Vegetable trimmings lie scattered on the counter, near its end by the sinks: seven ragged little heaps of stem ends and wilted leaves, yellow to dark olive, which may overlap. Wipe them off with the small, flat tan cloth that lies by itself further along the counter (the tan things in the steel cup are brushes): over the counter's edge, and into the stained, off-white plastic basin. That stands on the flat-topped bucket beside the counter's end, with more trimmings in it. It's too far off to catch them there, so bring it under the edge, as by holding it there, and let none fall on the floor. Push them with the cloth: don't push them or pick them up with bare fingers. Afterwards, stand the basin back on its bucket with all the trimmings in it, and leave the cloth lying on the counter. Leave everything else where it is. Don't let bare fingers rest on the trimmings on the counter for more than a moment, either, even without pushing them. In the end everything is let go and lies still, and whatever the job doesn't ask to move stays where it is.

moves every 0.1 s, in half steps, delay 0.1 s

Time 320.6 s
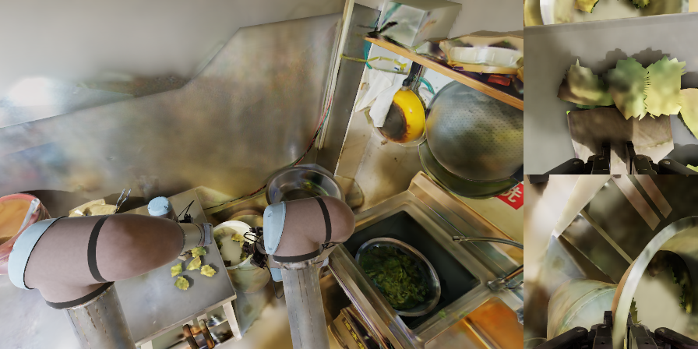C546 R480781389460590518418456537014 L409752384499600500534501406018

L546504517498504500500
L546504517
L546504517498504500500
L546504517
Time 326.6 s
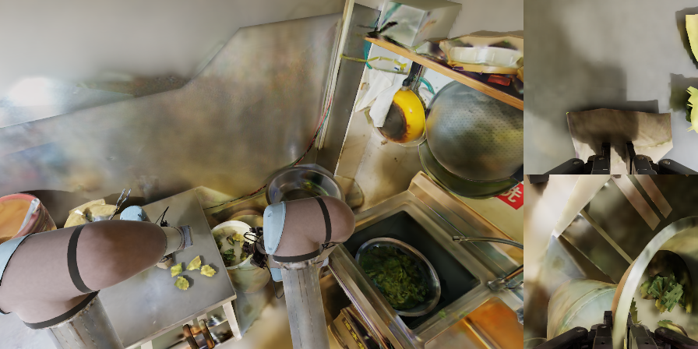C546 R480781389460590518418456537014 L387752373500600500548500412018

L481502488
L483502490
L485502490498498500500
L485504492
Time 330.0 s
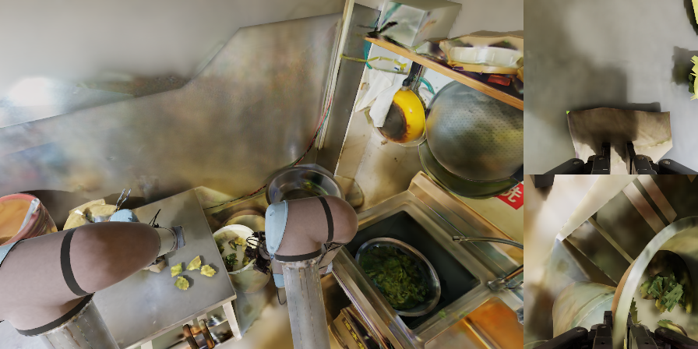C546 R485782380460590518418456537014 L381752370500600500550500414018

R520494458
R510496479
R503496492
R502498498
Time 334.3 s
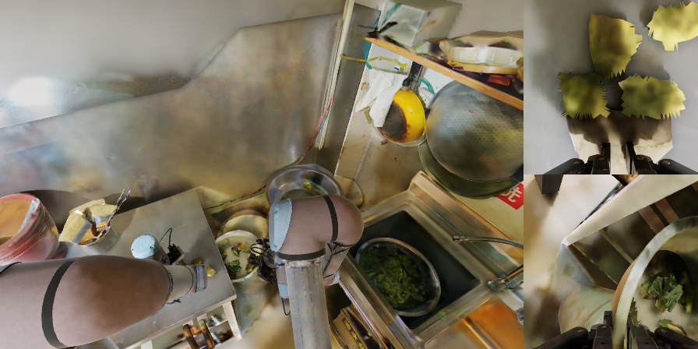C546 R487781375460590518418456537014 L408752346500600500570500429018

L545500521500492500500
L543500524500492500500
L541500526500494500500
L541500528
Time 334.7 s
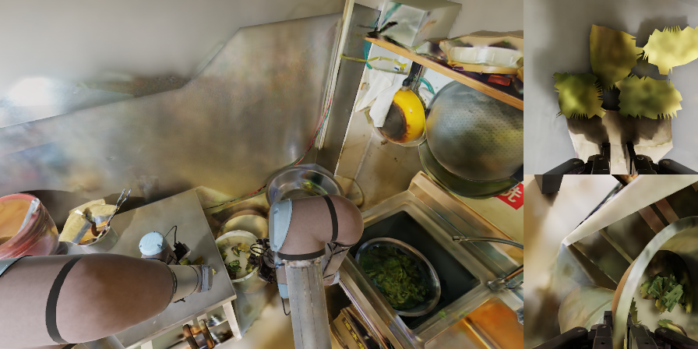C546 R487781375460590518418456537014 L414752348500600500572500431018

L539500530500496500500
L539500530
L538500532500496500500
L538500534
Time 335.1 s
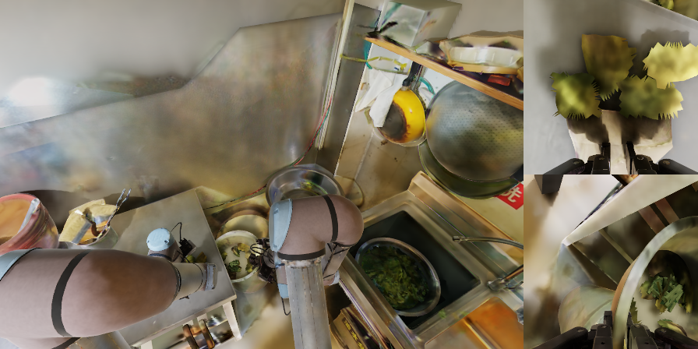C546 R487781375460590518418456537014 L418752352500600500573500432018

L536500534500496500500
L536500534
L536500534
L536500534
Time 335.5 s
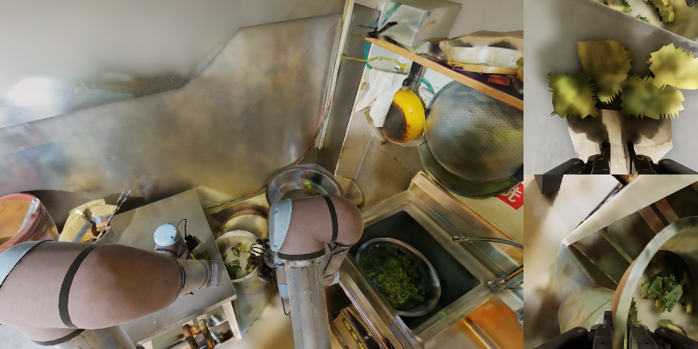C546 R487781375460590518418456537014 L422752356500600500574500433018

L536500534
L536500534
L536500534
L536500534
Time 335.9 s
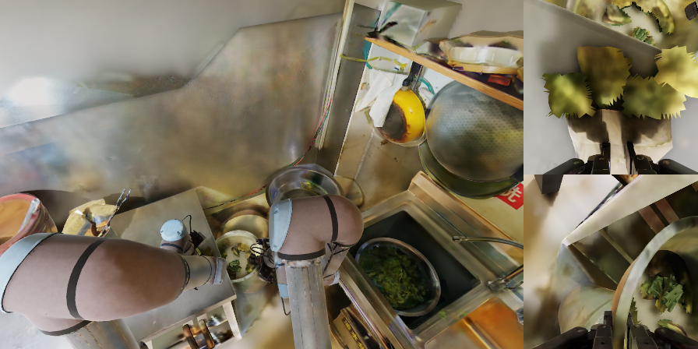C546 R487781375460590518418456537014 L427752360500600500574500433018

L534500535500502500500
L534500535500506500500
L536502534500508500500
L536502534500510500500
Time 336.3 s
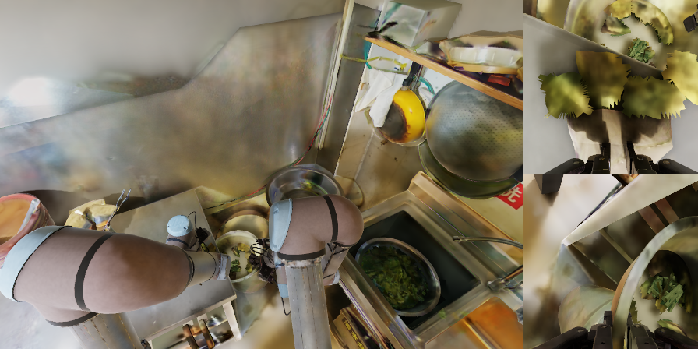C546 R487781375460590518418456537014 L431752364500600500574500432018

L536502534500512500500
L536500534498512500500
L536500534498514500500
L536500534498516500500
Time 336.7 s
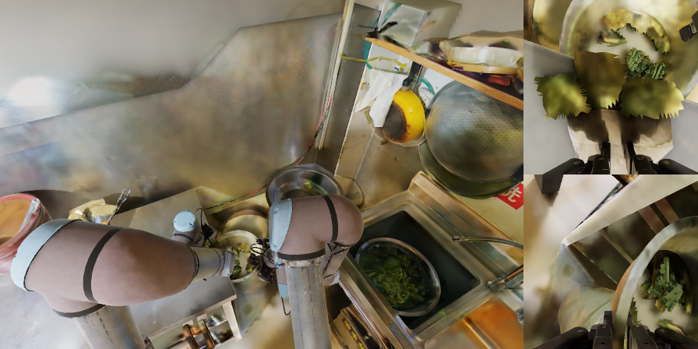C546 R487781375460590518418456537014 L435752369500600500570500429018

L536500534500516500500
L538500534500516500500
L538500534500516500500
L538500534500516500500
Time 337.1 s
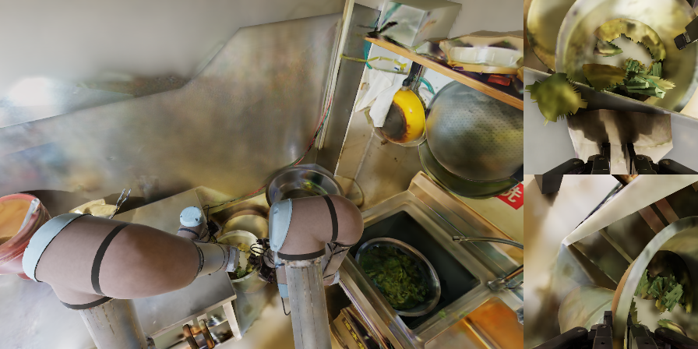C546 R487781375460590518418456537014 L439752373500600500566500424018

L538500532500516500500
L533502531500516500500
L531502529500514500500
L514502515500512500500
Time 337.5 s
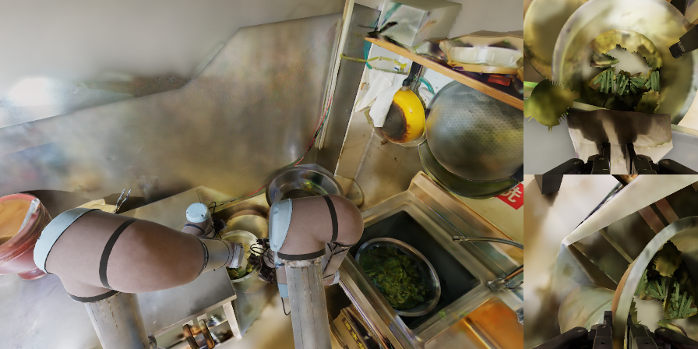C546 R487781375460590518418456537014 L443752377500600500560500420018

L496500502500508500500
L483500490500506500500
L474500485
L472500483
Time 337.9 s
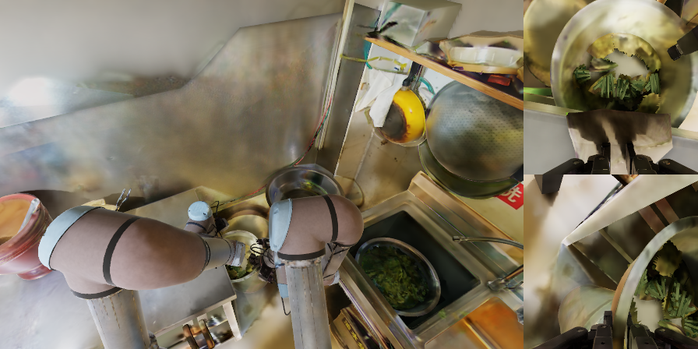C546 R487781375460590518418456537014 L443752377500600500558500418018

L472500481
L474500483
L474500483500502500500
L476500484
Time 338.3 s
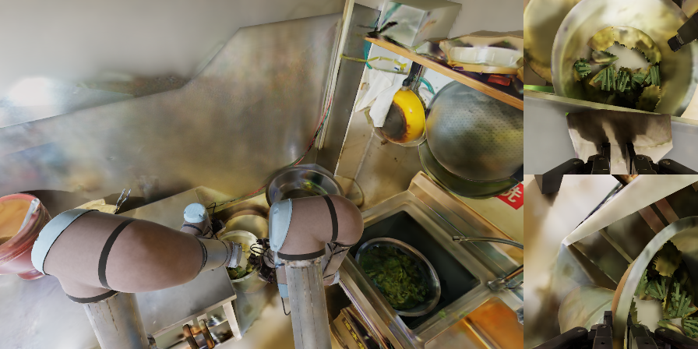C546 R487781375460590518418456537014 L439752375500600500557500418018

L478500486
L481500488
L483500488
L485500490500502500500
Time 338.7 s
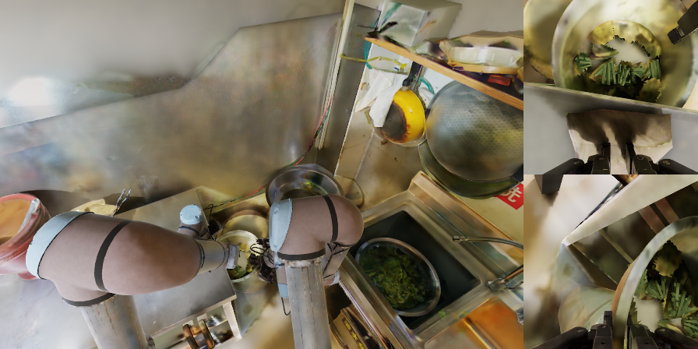C546 R487781375460590518418456537014 L437752374500600500557500418018

L487500489
L489500491
L489500491
L491500493
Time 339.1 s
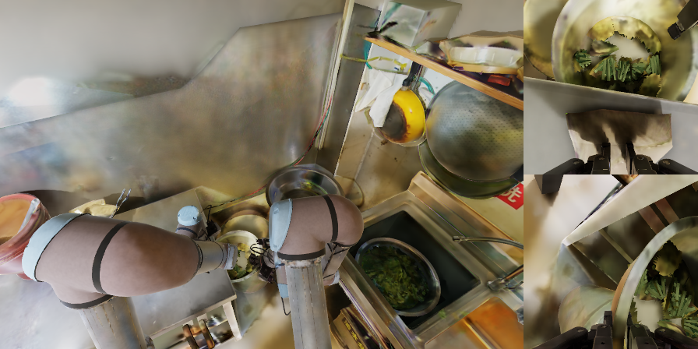C546 R487781375460590518418456537014 L435752373500600500556500417018

L491500493
L491500493
L491500493
L493500493
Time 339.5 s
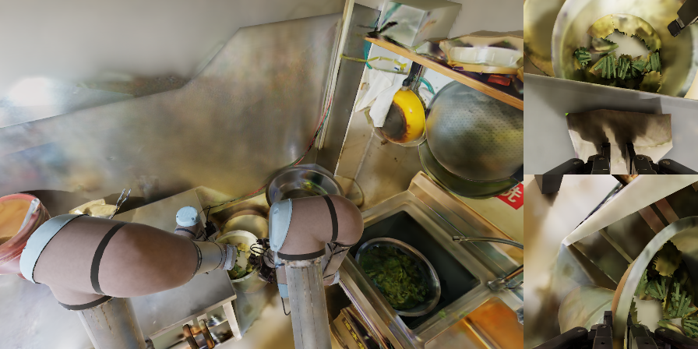C546 R487781375460590518418456537014 L434752372500600500556500417018

L493500493
L493500493
L493500495498502500500
L493500495
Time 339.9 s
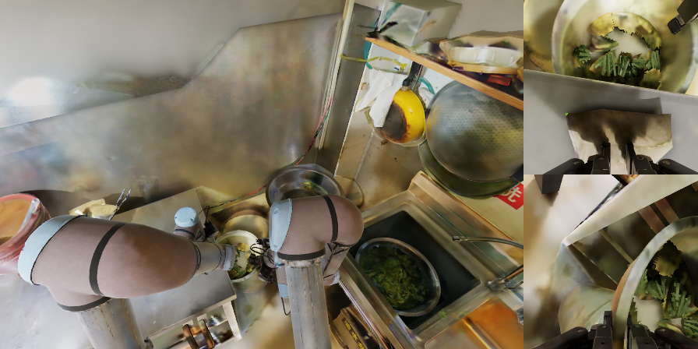C546 R487781375460590518418456537014 L433752372500600500556500417018

L493500495
L493500495
L493498495
L493498495
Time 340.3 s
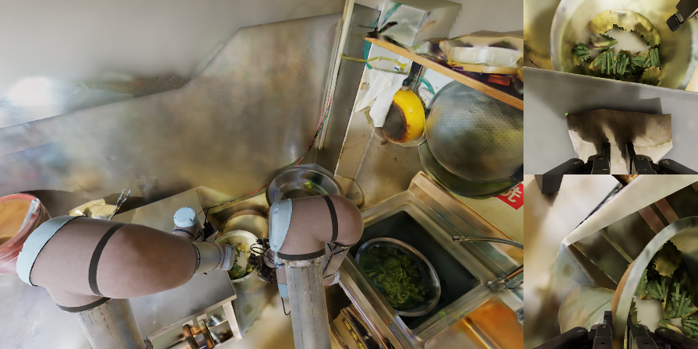C546 R487781375460590518418456537014 L433752371500600500555500417018

L496498496
L498500496
hold
L500500500
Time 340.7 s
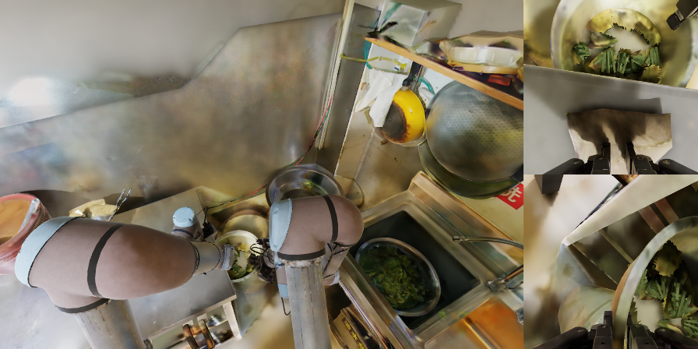C546 R487781375460590518418456537014 L432752371500600500555500417018

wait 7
L500460500
L500420500
L500382500500500500540
L500356502502500500540
L500342502502500500540
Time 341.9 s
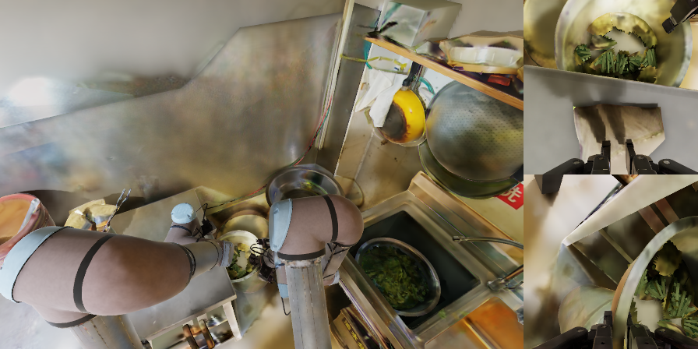C546 R487781375460590518418456537014 L432742371500600499555500417018

L500336500500500500540
L500372500500500500540
L502410500500500500540
L502448500500500500530
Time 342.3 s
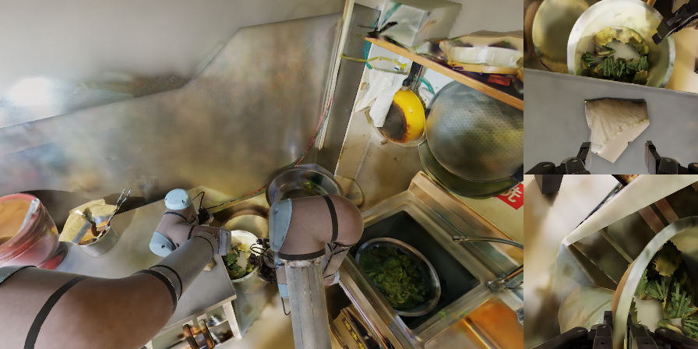C546 R487781375460590518418456537014 L432725371500600499555500417058

L502472500500500500530
L502486502502500500520
L502492502502500500506
L500496502
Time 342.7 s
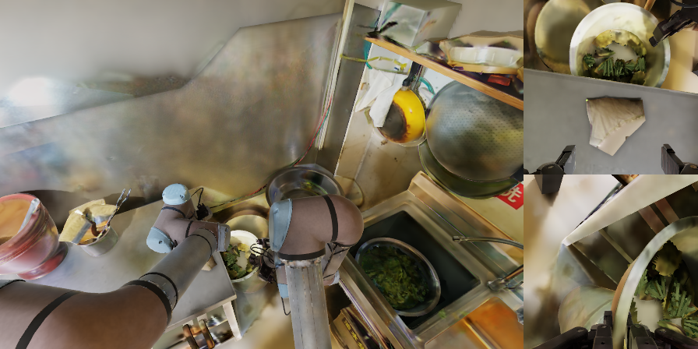C546 R487781375460590518418456537014 L432722371500600499555500417087

hold
hold
hold
hold
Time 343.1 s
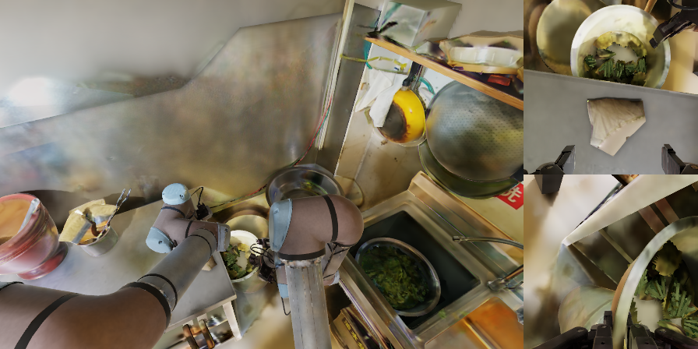C546 R487781375460590518418456537014 L432722371500600500555500417087

R499508512500504500490
R499530542500514498490
R500566589498530496490
R499606635497546494490
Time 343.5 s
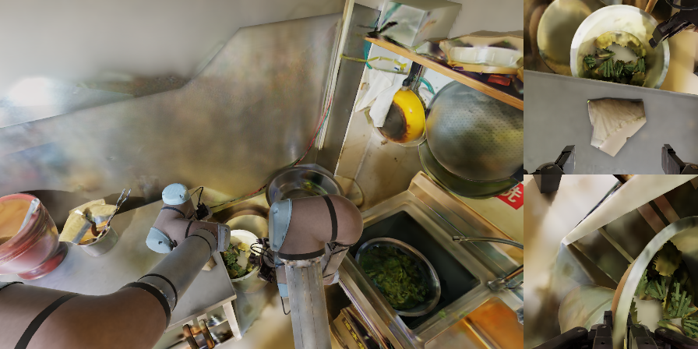C546 R487783378460590519420456540014 L432722371500600500555500417087

R498642671498562496490
R497668691500574496490
R496638651500560498490
R496644645502564500490
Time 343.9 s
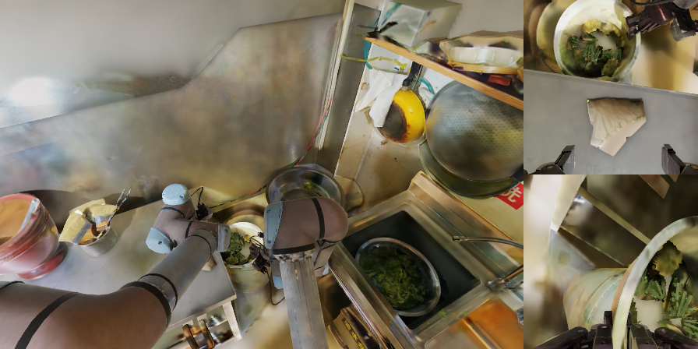C546 R487800398468591528431458559014 L432722371500600500555500417087

R496640629504562502490
R497634617504560504490
R496612593504550504490
R499578563502534504490
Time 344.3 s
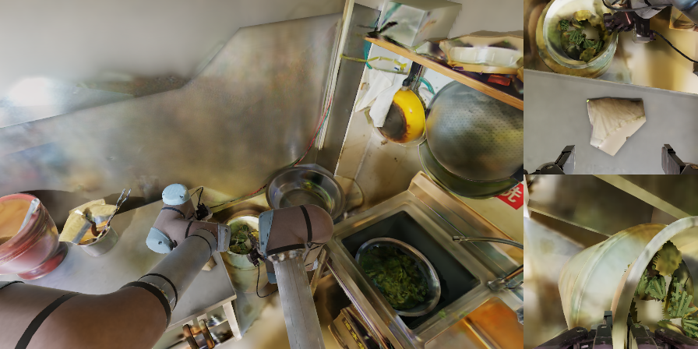C546 R486815413476590536448457574014 L432722371500600500555500417087

R498548536502520502490
R500526518502510502490
R499514508
R500506504
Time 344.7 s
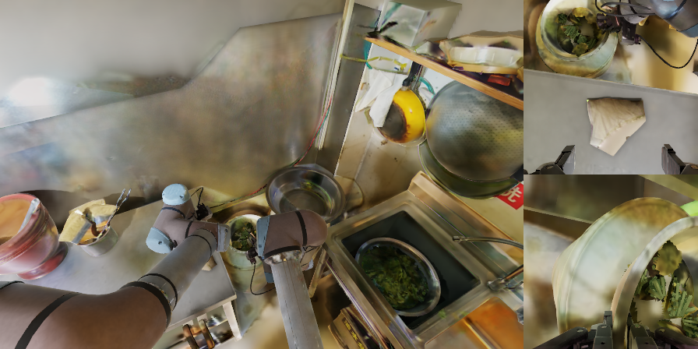C546 R486821417478590538455456578014 L432722371500600500555500417087

hold
hold
hold
R500502498
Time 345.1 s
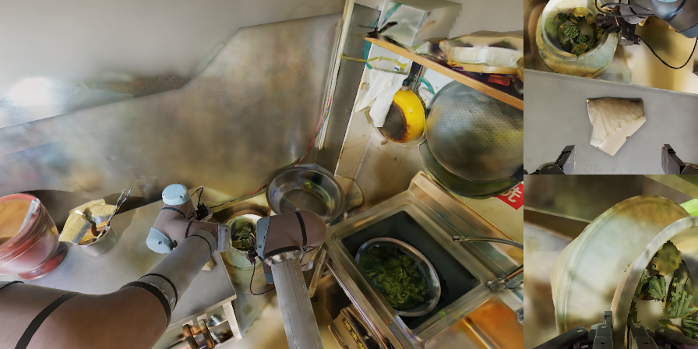C546 R486822418478589539456455578014 L432722371500600500555500417087

R500504498
R500506498
R500506498
R500506500
R500506500
R500508500
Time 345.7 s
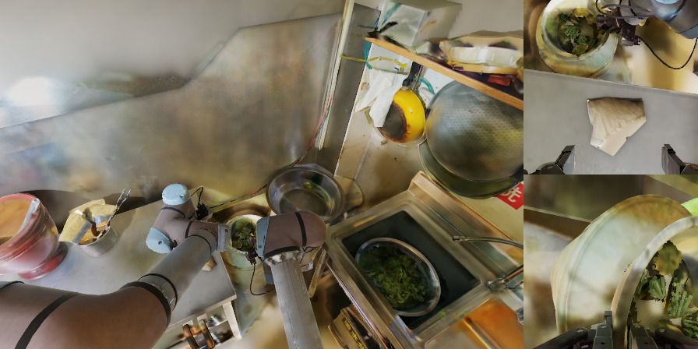C546 R486822418478589539456455577014 L432722371500600500555500417087

R500508498
R500508498
R500508498
R500508498498502498490
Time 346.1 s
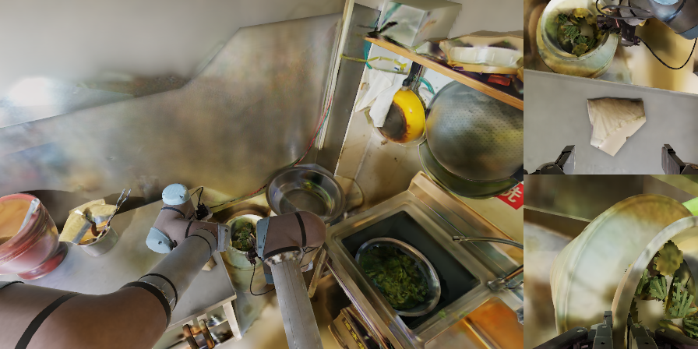C546 R486823418478589539456455577014 L432722371500600500555500417087

R500508498
R500500500500500500490
hold
hold
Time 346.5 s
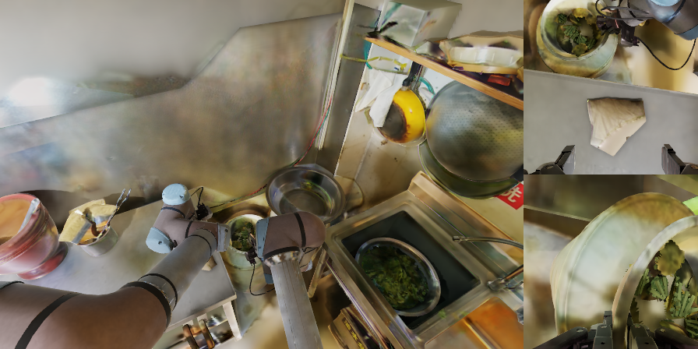C546 R486823418478589539456455578014 L432722371500600500555500417087

hold
hold
R500500500500500500530
R500500500500500500530
R500500500500500500530
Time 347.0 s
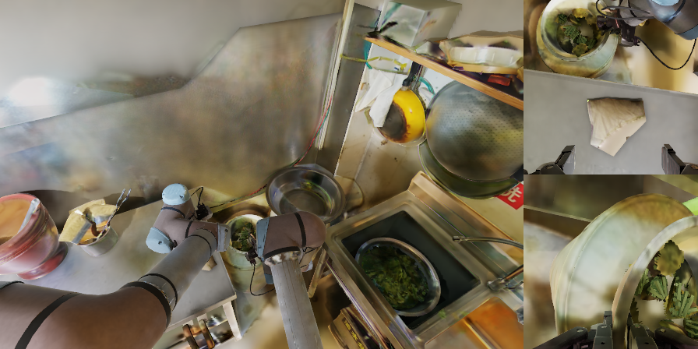C546 R486823418478589539456455577014 L432722371500600500555500417087

R500500500500500500530
R500500500500500500520
R500500500500500500505
hold
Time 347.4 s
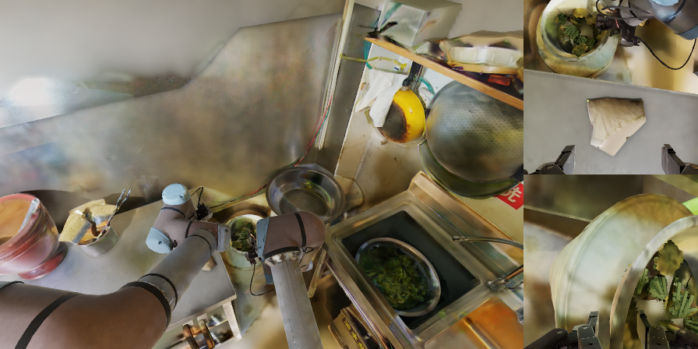C546 R486823418478589539456455577043 L432722371500600500555500417087

hold
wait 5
R510458481500500500518
R520416464500500500518
R530376446500500500540
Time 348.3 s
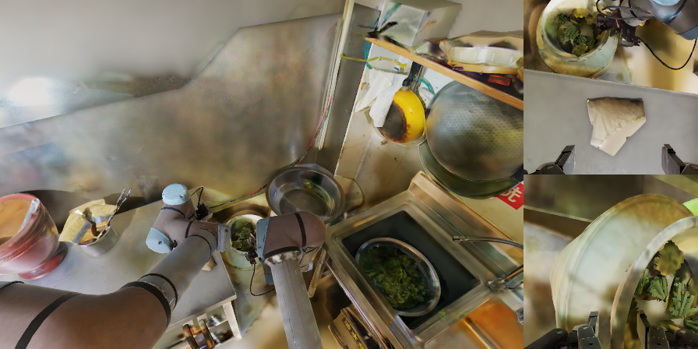C546 R487821417478589539456455577043 L432722371500600500555500417087

R537350436500500500540
R530378446500500500531
R522414461500500500526
R512450477500500500512
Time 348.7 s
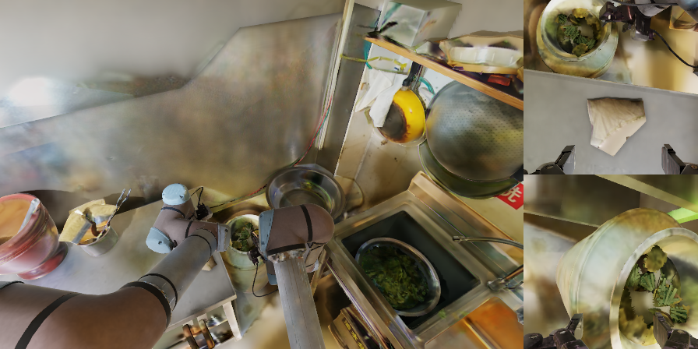C546 R490805410478589539456455577084 L432722371500600500555500417087

R505474489
R502488496
hold
R498506504
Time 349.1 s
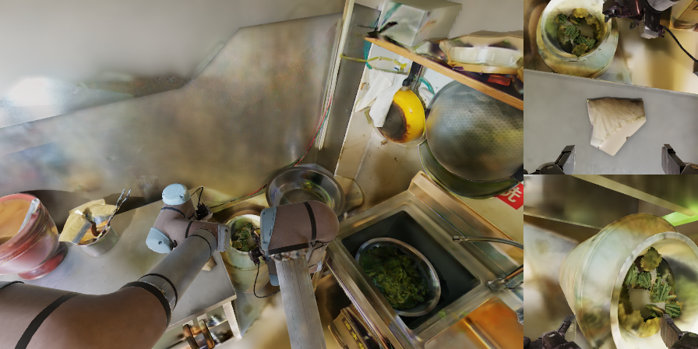C546 R491801408478589539456455577087 L432722371500600500555500417087

R499510506
R499510506
R498510504
R498508500
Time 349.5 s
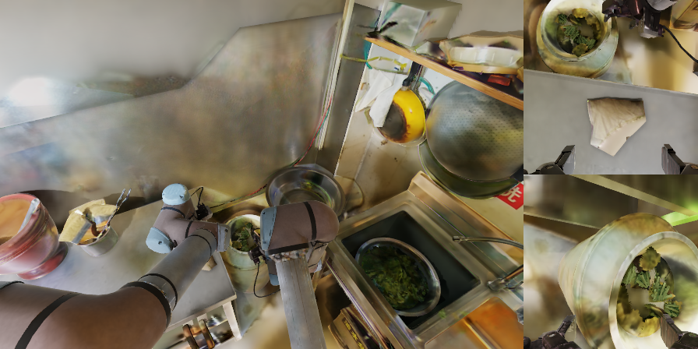C546 R491802409478589540456455577087 L432722371500600500555500417087

R500504500
R500502498
hold
hold
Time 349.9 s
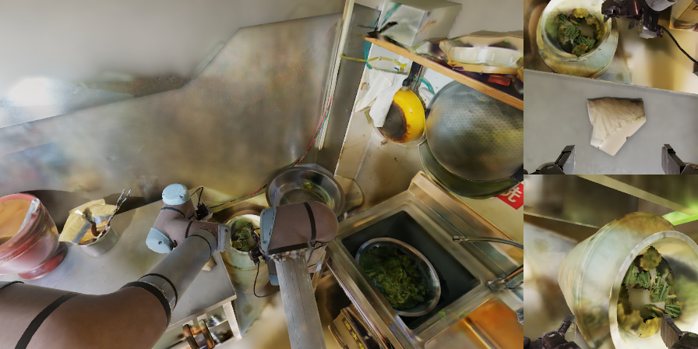C546 R491803409478589539456455577087 L432722371500600500555500417087

hold
hold
hold
hold
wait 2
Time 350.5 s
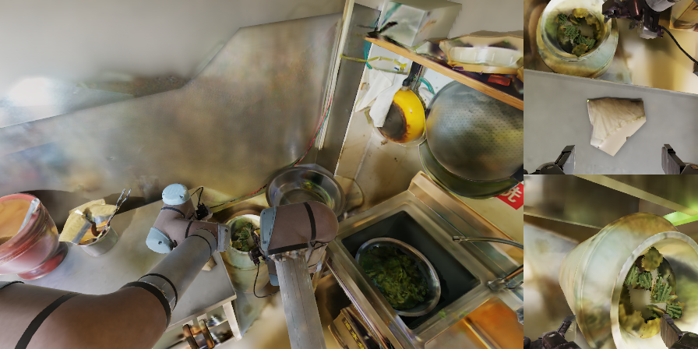C546 R491802408478589539456455578087 L432722371500600500555500417087

hold
hold
hold
hold
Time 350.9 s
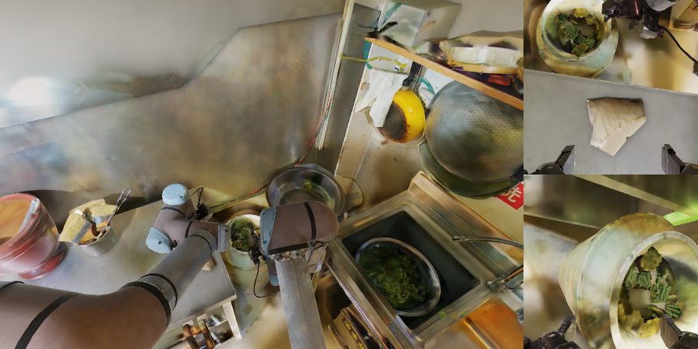C546 R491802409478589539456455577087 L432722371500600500555500417087

hold
hold
hold
hold
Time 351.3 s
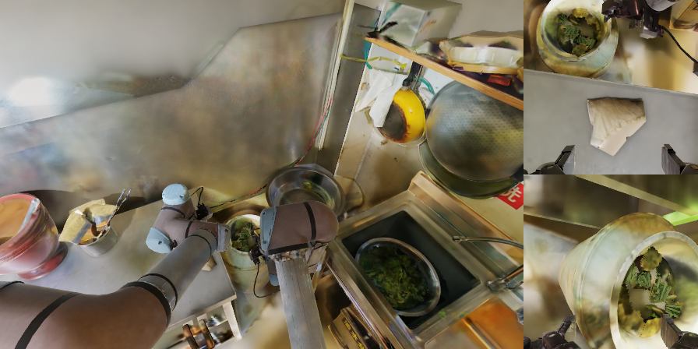C546 R491802409478589539456455577087 L432722371500600500555500417087

hold
hold
hold
hold
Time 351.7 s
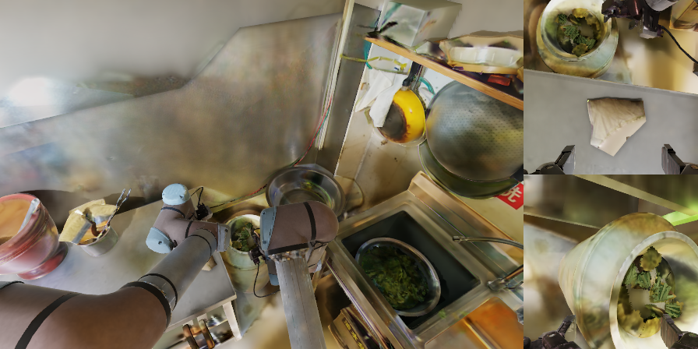C546 R491802409478589539456455577087 L432722371500600500555500417087

done
